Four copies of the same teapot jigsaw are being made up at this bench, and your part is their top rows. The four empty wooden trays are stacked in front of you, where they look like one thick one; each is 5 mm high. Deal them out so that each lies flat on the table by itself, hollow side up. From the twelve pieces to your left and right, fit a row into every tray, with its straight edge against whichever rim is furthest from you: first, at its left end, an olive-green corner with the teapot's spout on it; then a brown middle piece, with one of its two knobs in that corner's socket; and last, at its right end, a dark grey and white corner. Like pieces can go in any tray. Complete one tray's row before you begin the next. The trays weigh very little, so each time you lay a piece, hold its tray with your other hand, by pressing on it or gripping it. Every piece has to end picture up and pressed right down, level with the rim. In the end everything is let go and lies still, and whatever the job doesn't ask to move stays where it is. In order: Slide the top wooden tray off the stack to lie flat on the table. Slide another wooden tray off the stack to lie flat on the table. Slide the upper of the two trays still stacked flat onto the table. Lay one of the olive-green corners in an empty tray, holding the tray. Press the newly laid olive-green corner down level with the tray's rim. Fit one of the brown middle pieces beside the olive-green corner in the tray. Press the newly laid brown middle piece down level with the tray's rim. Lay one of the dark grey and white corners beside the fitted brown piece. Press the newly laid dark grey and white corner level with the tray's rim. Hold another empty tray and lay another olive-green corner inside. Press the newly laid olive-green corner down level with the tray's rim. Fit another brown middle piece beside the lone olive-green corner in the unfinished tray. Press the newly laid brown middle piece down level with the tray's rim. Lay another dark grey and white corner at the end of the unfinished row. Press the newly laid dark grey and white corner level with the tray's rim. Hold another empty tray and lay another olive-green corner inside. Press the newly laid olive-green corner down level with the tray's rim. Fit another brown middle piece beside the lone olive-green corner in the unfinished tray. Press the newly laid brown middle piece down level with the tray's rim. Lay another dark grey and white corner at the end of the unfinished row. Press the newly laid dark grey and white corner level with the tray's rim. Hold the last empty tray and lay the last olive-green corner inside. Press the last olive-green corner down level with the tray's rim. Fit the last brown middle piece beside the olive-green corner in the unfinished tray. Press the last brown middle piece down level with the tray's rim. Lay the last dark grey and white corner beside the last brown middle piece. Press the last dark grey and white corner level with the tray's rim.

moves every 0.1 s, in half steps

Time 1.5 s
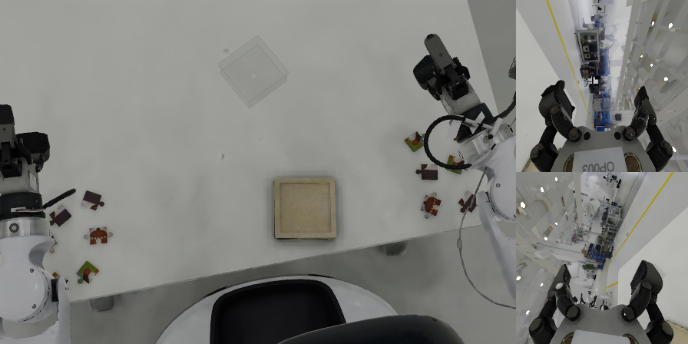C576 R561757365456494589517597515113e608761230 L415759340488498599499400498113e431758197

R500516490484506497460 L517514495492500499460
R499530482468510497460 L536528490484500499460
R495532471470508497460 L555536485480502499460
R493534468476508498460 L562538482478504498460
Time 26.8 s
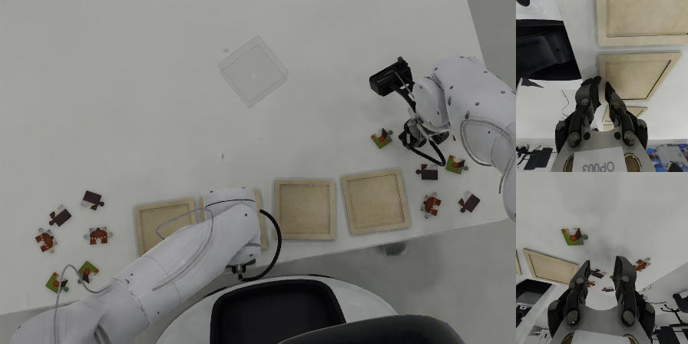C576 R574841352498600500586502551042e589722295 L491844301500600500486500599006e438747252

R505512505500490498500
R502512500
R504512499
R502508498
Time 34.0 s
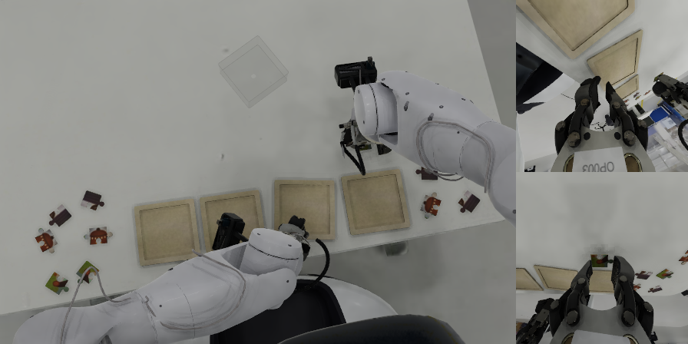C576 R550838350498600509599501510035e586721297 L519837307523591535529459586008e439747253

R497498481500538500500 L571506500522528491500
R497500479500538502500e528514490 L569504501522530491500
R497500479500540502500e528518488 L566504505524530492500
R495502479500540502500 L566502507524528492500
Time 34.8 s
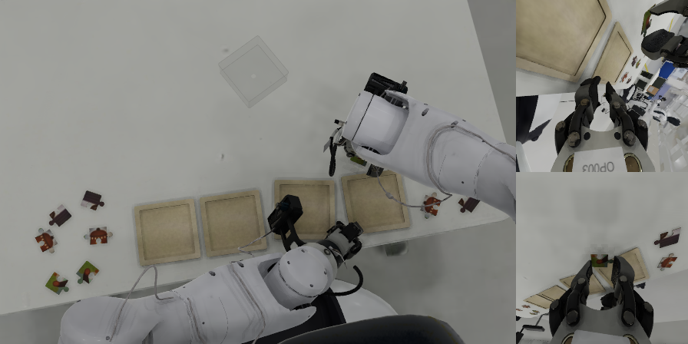C576 R549837342503600509588502453035e594728292 L544839310551572547551431551008e450748256

R496502477498538502500e510518488 L514516500509510497500
R498504477498538502500e508514491 L503516496
R501502482500538498500 L503508496
R499502480500540500500 L503502496
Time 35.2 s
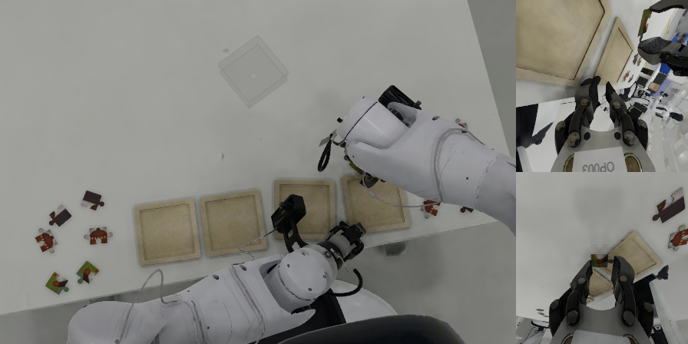C576 R549837338505600508574502432035e596731290 L545841310552571548552429549008e452749254

R496502477500538502500
R498502477498538500500e505508493
R496502477498540500500e502500500
R499498484500538498500
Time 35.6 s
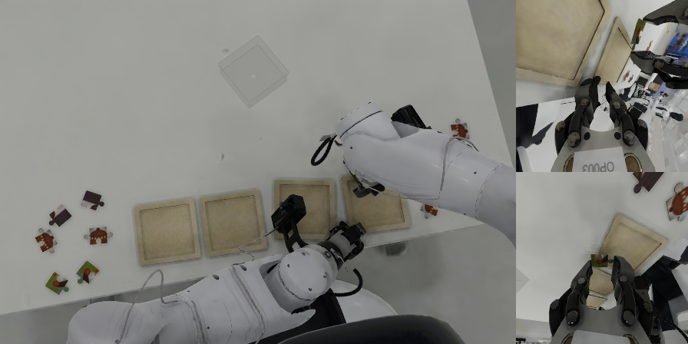C576 R548837333507600506547502412035e597735287 L545841310552571548552429549008e452749254

R497500481500536500500
R497504479500538500500
R499508482500534500500
R499512484500526500500e498504498
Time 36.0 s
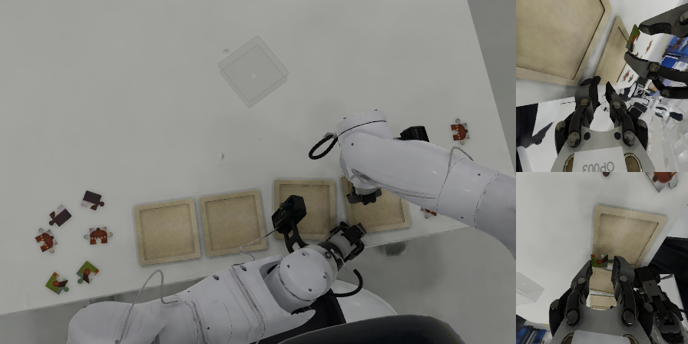C576 R547838329508600504522502402035e597737285 L545841309552571548551429548008e452749254

R500510488500518500500e498500500
R501510494500512500500
R499510496500514500500
R501510494498510500500
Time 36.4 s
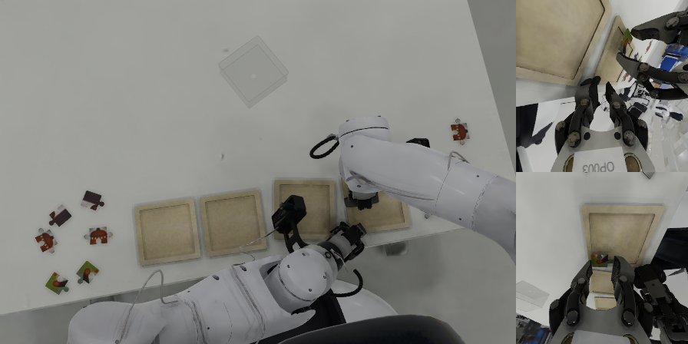C576 R547840328508600503512502401035e597738285 L545841309552571548551429548008e452749254

R501508496
R502510500
R500506500
hold
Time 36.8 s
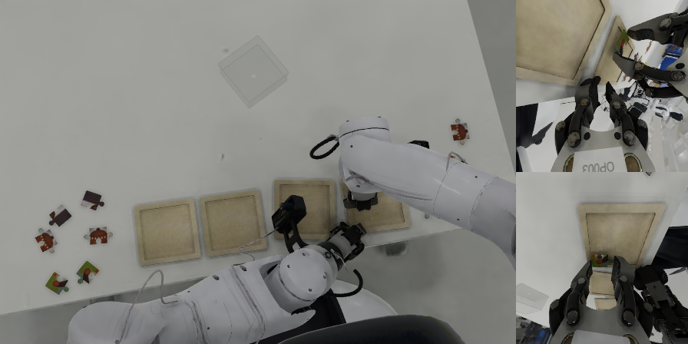C576 R547841327508600502511501401035e596738285 L545841309552571548551429548008e452749254

hold
hold
L500502502
R502502500 L502504502
R502506500 L500508502
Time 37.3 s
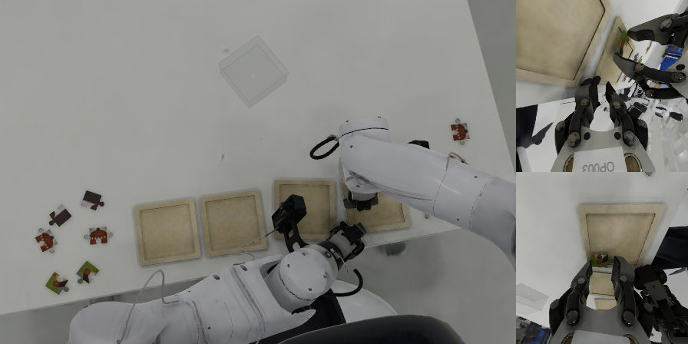C576 R547842327508600502511501401035e596738285 L545841310552571548551429548008e453750254

R502508500 L500510500
R500508498 L500510502
R500506500 L500510502
L500506500
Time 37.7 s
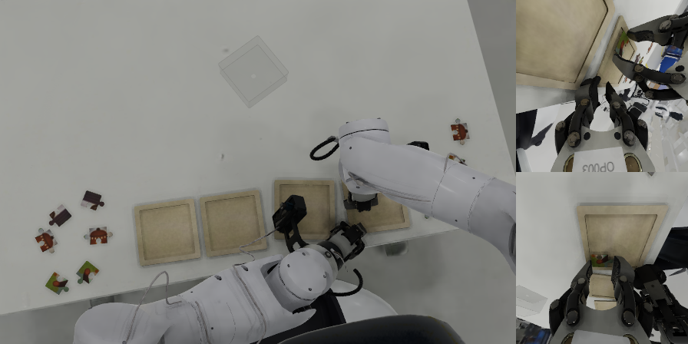C576 R547843327508600502511501401035e595739285 L546843310553570548551429548008e454750254

L498504500
L498504500
L498504498
L498504498
L498504498
L498504498
L498502500
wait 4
R500500500500500500514 L498504500
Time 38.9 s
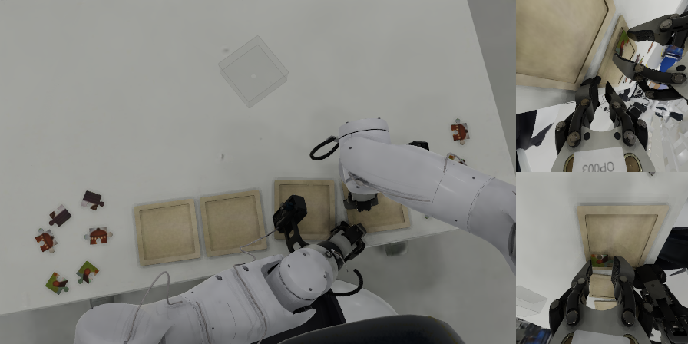C576 R547843327508600502511501401037e595739285 L546843310553570548551429548007e454750254

R500500500500500500507 L498504500
L498504500
L498504498
R500494500 L496504497
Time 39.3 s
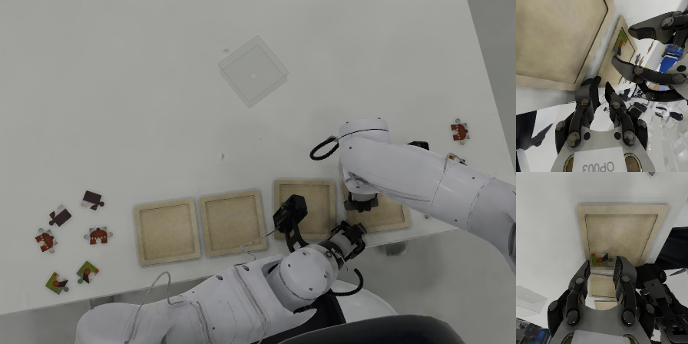C576 R547843327508600502511501401042e596739284 L546843310553570548551429548007e454750254

R500488502 L496504497
R502488486492500509500 L496504497
R505492472485500518500 L496504497
R509500481490502511500 L496504497
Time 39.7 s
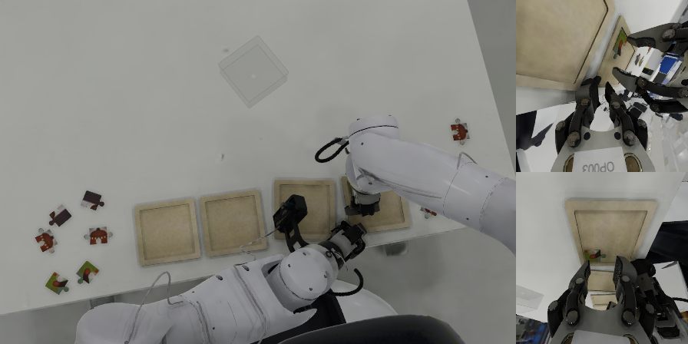C576 R547842324502600496512496401042e599738284 L546843310553570548551429548006e454750254

R507506493 L496504497
R498508498 L496504497
R500508502 L496504497
R500506502 L496504497
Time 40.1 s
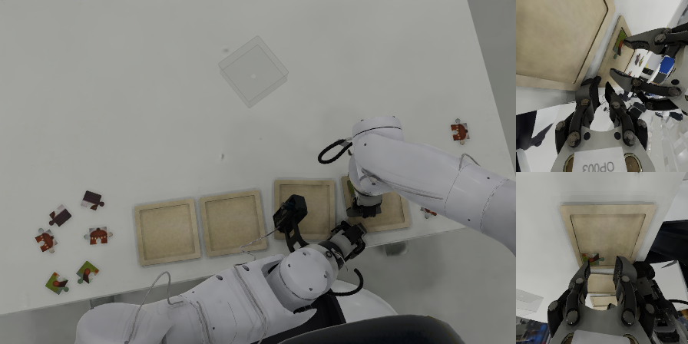C576 R548843323501600495511495401042e599738284 L546843310553570548551429548006e454750254

R500504502 L496504497
R499502504 L496504497
R499502508 L496504497
R495502505 L496504497
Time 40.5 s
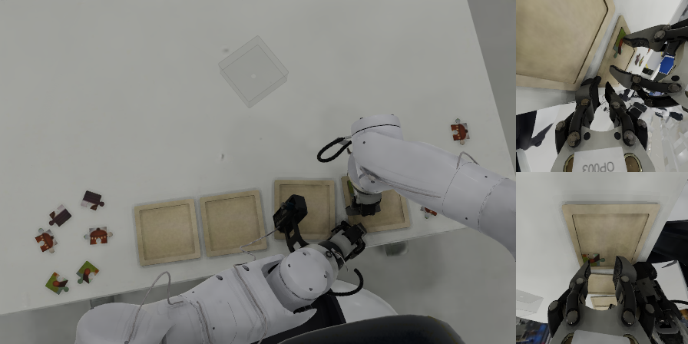C576 R547843324501600495511495401041e598739284 L546843310553570548551429548006e454750254

R493502503 L496504497
R492502501 L496504497
R488500498 L496504497
R487496504 L496504497
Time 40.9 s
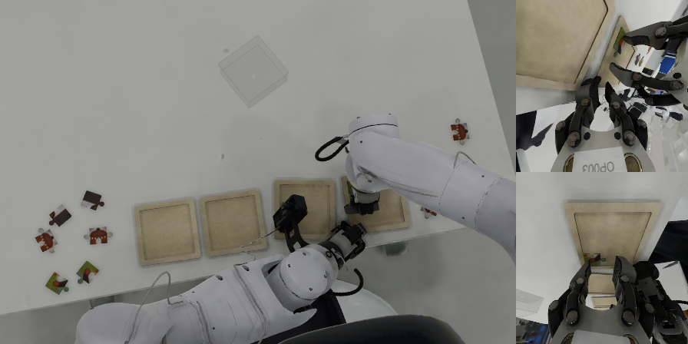C576 R547843324502600496511495401040e597739284 L546843310553570548551429548006e454750254

R487492508 L496504497
R489492506 L496504497
R494490509 L496502497
R498488512 L496502497
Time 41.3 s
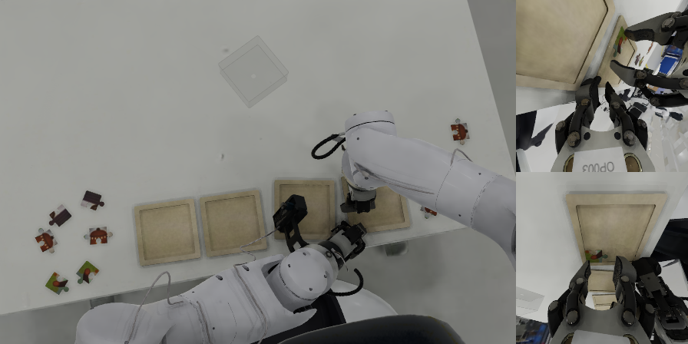C576 R545842325501600495511495401041e596738285 L546843310553570548551429548006e454750254

R498486514
R498486512e500484512 L498500498
R499492508e500486510 L498500498
R501496506
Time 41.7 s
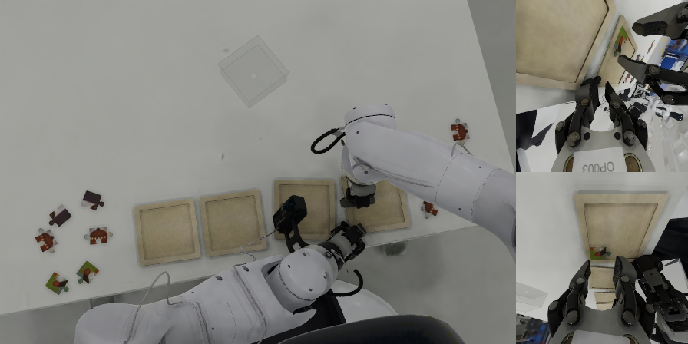C576 R545840327501600495511495401041e596736286 L546843310553570548551429548006e454750254

hold
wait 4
R510490500502484500500
R521480495502468502500
R540476492502464500500
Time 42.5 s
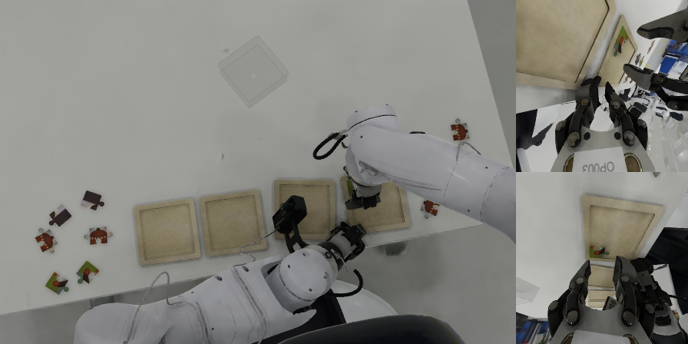C576 R547838326501600496526496404041e600734286 L546843310552571548551429548006e454750254

R552478492502464500500
R557486489502464500500
R559492489504464501500
R557498487502464500500e540458505
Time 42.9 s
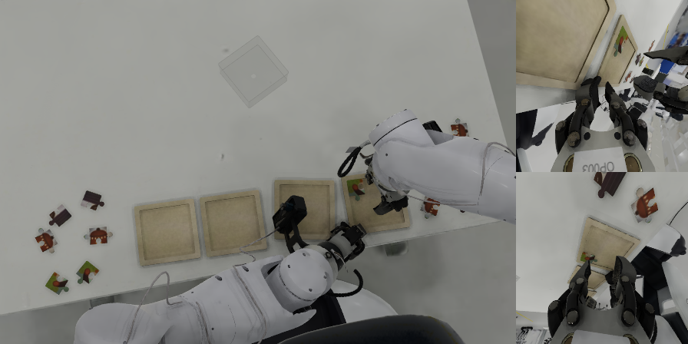C576 R557836324500600498552498415041e609729285 L546843310552571548551429548006e454750254

R557502487502464500500e531454509
R560506492504464499500
R559512488502464498500
R555514485500464498500
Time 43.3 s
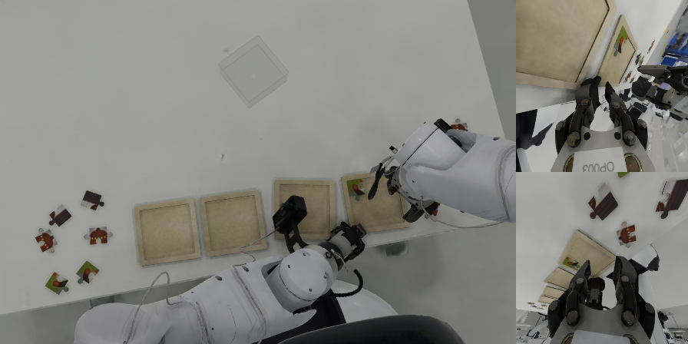C576 R568838322500600500573500432041e615722286 L546843310552571548551429548006e454750254

R551512488500468500500e513466508
R536506494502480500500e504470511
R533504497502480498500
R525506496502478500500
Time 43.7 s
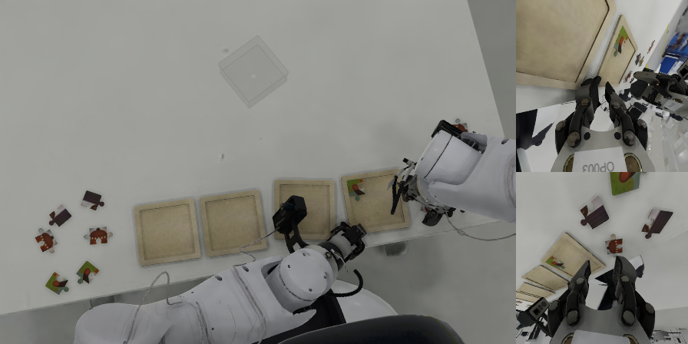C576 R574839320499600501584501446041e616717287 L546843310552571548551429548006e454750254

R527508494500482498500
R519504495500486498500
R516504499500488500500
R514506498500488500500
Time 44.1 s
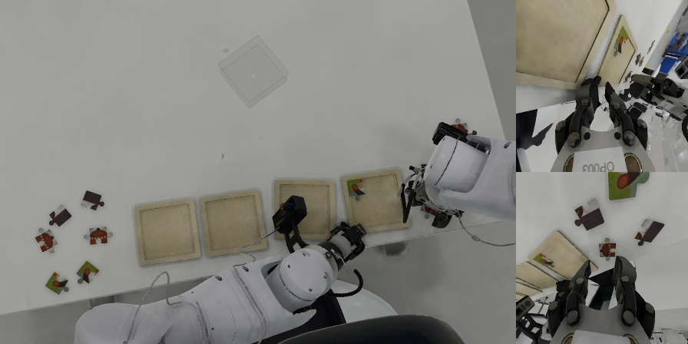C576 R577841319499600500590501456041e617716287 L546843310552571548551429548006e454750254

R518508499502488498500
R512508498502490500500
R507508497e493494507
R506508501e491498507
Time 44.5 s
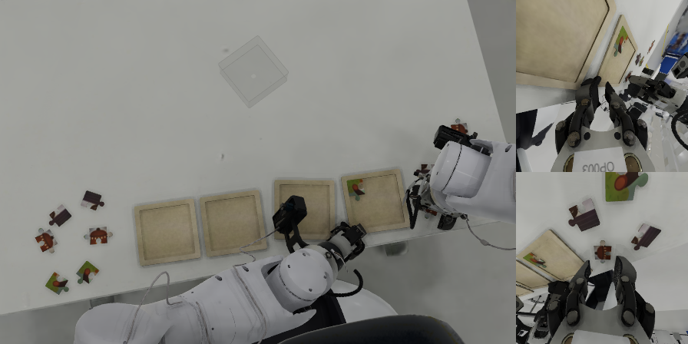C576 R579842319498600501592502461041e616715288 L546843310552571548551429548006e454750254

R503504505
hold
hold
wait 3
R500502502500500500495
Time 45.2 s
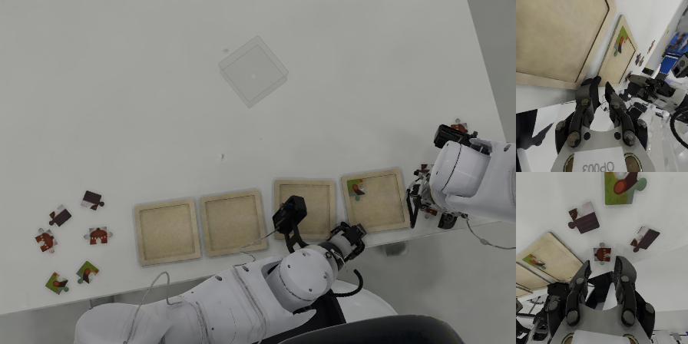C576 R579843319499600501592502461041e616715288 L546843310552571548551429548006e454750254

R500504502500500500495
R498506500500500500495
R498506498500500500495
R500506500
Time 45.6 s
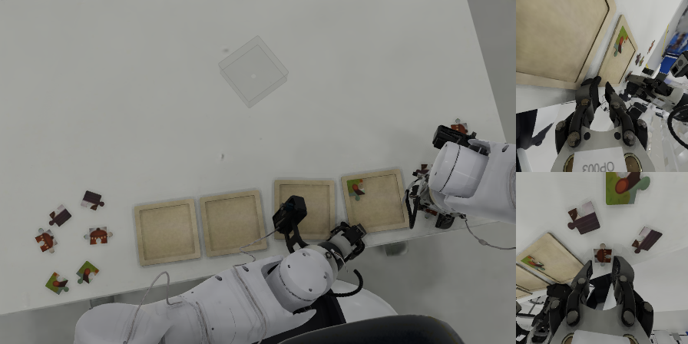C576 R579844319499600501592502461034e615716288 L546843310552571548551429548006e454750254

R500506500
R500504500
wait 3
R500502500
R500504500
hold
hold
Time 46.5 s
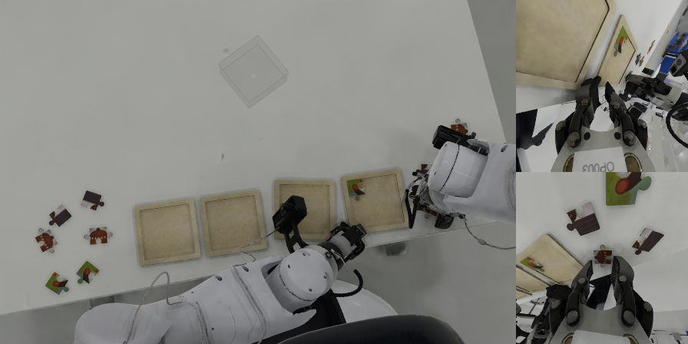C576 R579844319499600501592502461033e615717288 L546843310552571548551429548006e454750254

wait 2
R500502500500500500495
R500502500500500500495
R500502500500500500495
R500502500500500500495
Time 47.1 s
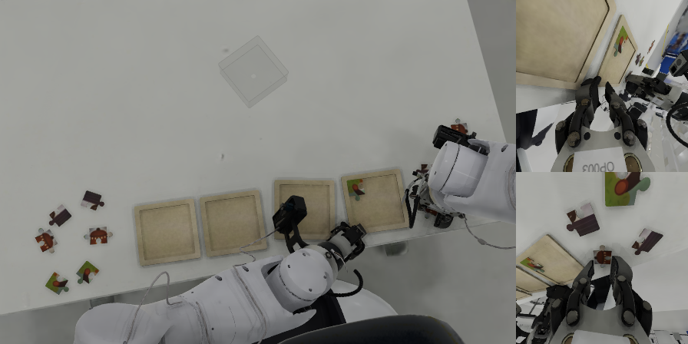C576 R579844319499600501592501460028e615717288 L546843310552571548551429548006e454750254

R500500500500500500495
R498500500500500500495
R498500500500500500495
R500500498500500500495
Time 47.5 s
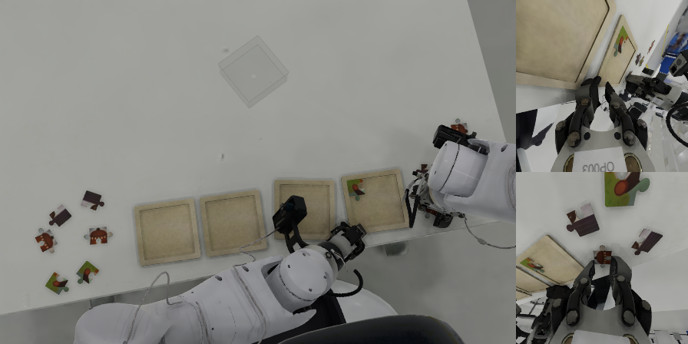C576 R579844319499600501592501460026e615717288 L546843310552571548551429548006e454750254

R500500498500500500495
R500492498500500500508
R500484498
R493478505500516500500
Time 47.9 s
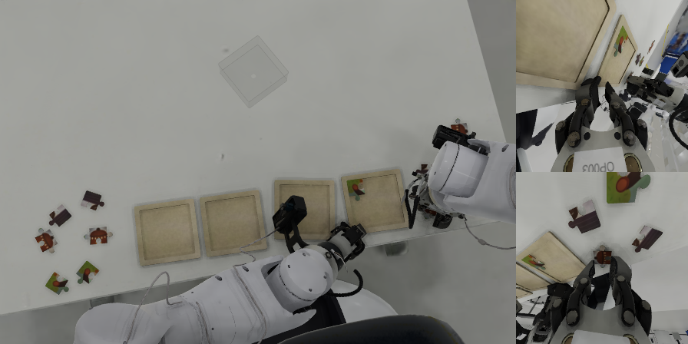C576 R579843319499600501591501459026e615716288 L546843310552571548551429548006e454750254

R487476508500532500500
R472476512500536502500
R465480512500536500500
R459488513500536500500
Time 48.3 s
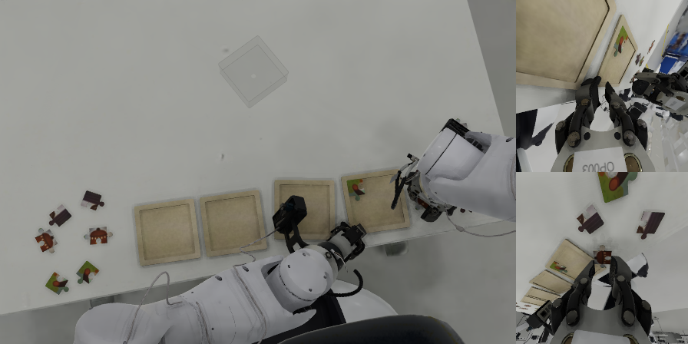C576 R575839322500600502579501439026e616717287 L546843310552571548551429548006e454750254

R455496513500536502500
R459500513500536502500
R461500514500536500500e474512512
R459500513500536500500e469510513
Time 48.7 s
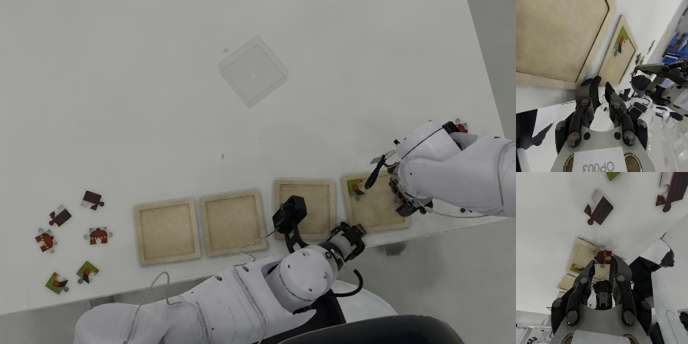C576 R565838324500600502556502417026e612721288 L546843310552571548551429548006e454750254

R459498517500534500500
R459498517500536502500
R461500514500536502500
R476500508500520500500
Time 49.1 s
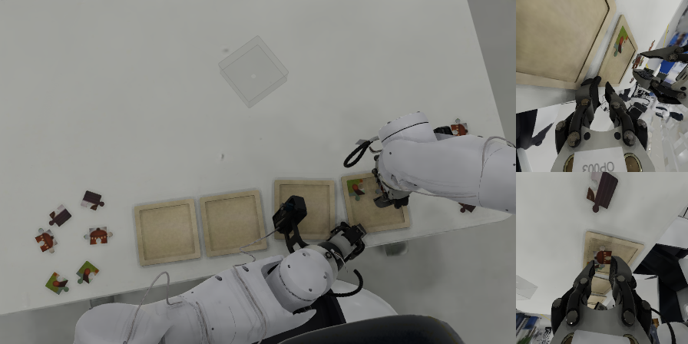C576 R558838327500600502534502406026e606724289 L546843310552571548551429548006e454750254

R479504507500518500500
R478506509500526500500
R479506507498522500500
R485506504498516500500
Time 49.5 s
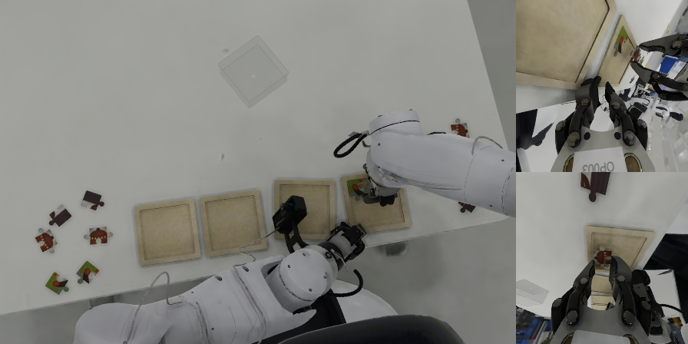C576 R554839328501600502519501402026e603727290 L546843310552571548551429548006e454750254

R487508504500514500500
R489510504500514502500
R494510501500508502500
R500510500
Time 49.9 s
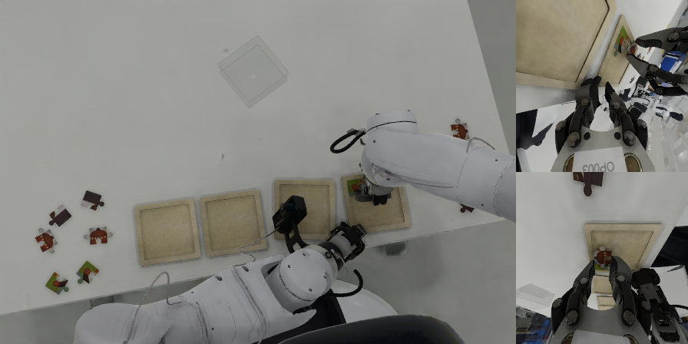C576 R552841329500600502511502401026e601729290 L546843310552571548551429548006e454750254

R500508500
R500508500
R500504500
hold
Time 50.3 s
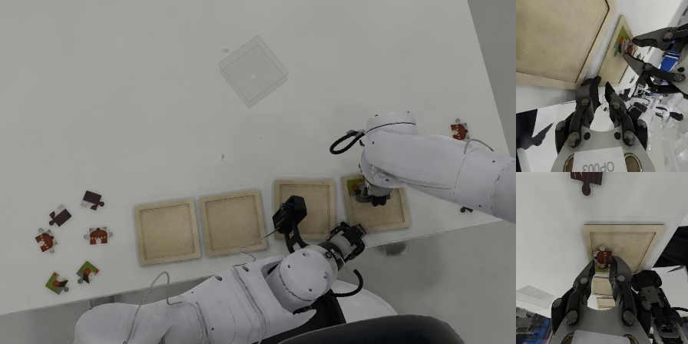C576 R552843329500600502511502401026e600729289 L546843310552571548551429548006e454750254

hold
hold
R500500500500500500516 L500502502
R500500500500500500516 L500504502
R500500500500500500510
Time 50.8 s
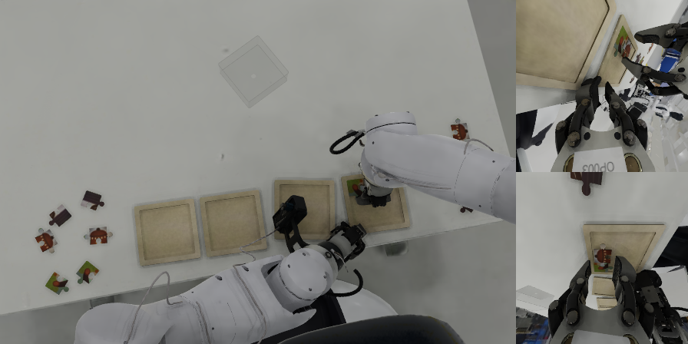C576 R552843329500600502511502401040e600729290 L546843310553571547551429548006e454750254

hold
R500494502
R500486502
R509490481
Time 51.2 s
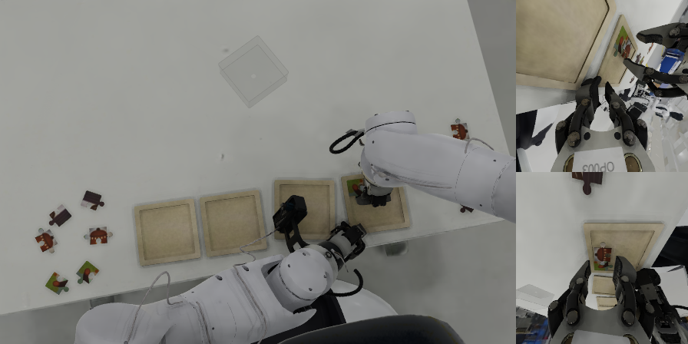C576 R552841328500600502511502401041e601729289 L546843310553571547551429548006e454750254

R520496463
R520500467
R511504484
R503508496
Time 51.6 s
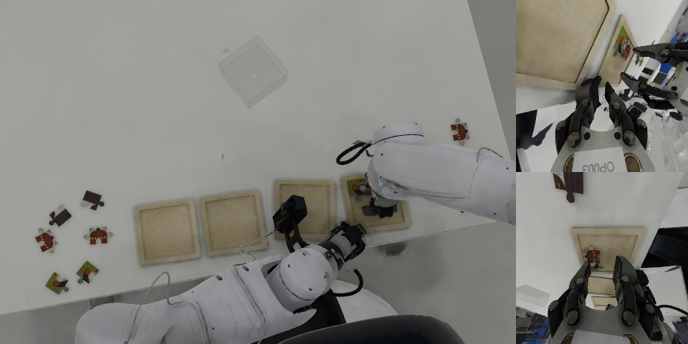C576 R555841324500600502511502401041e605728288 L546843310553571547551429548006e454750254

R502510498
R500510500
R500508500
R500506500
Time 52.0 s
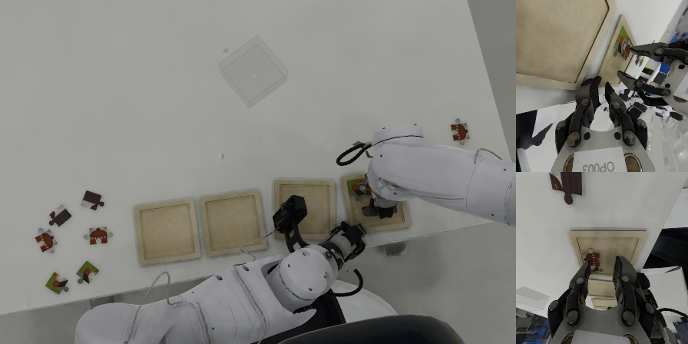C576 R555843324500600502511502401041e604729288 L546843310553571547551429548006e454750254

R499504504
R499502508
R495502505
R493502503
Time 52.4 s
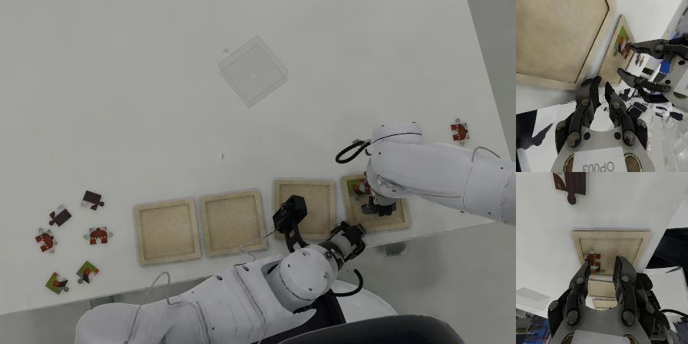C576 R554843325500600502511502401041e603729288 L546843310553571547551429548006e454750254

R492502501
R492502499
R491498505
R490494509
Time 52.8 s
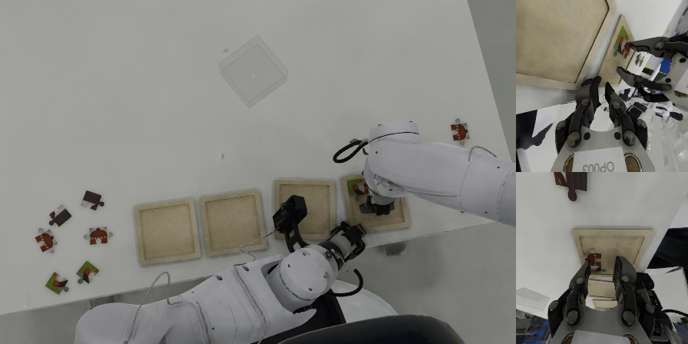C576 R554843326501600502511501401041e602729289 L546843310553571547551429548006e454750254

R490494509
R492492509
R496488510 L498502500
R498486512 L498500500
